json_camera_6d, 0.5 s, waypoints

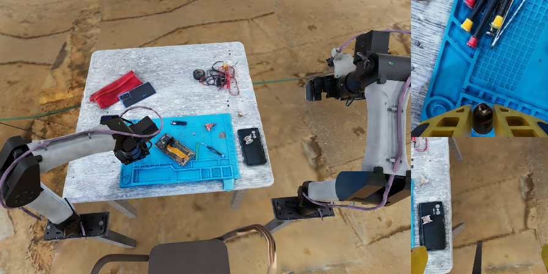R 370 -133 728, -3 1 100, 100 -5 3, 94. L -260 70 888, -16 27 95, 90 -36 26, 16. Camera 896, -1 -48 -88
{"right": {"position": [0.370, -0.133, 0.728], "rotation": [-0.052, -0.999, 0.011, 0.998, -0.052, 0.029], "gripper": 0.094}, "left": {"position": [-0.260, 0.070, 0.888], "rotation": [-0.416, -0.890, 0.188, 0.895, -0.365, 0.256], "gripper": 0.016}}

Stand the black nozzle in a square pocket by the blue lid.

{"right": {"position": [0.369, -0.133, 0.728], "rotation": [-0.053, -0.999, 0.011, 0.998, -0.052, 0.029], "gripper": 0.094}, "left": {"position": [-0.096, 0.094, 0.877], "rotation": [-0.142, -0.916, -0.375, 0.972, -0.200, 0.121], "gripper": 0.010}}
